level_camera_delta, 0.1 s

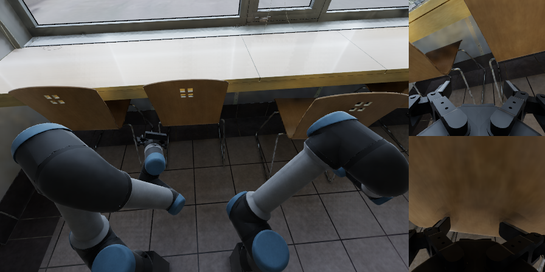R 661 796 688, -11 50 86, 99 0 12, 85. L -288 738 617, -31 44 84, 91 38 14, 85. Camera 600, -2 76 65, 100 2 0

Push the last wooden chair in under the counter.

R507500525500499500500 L500500500500500500500
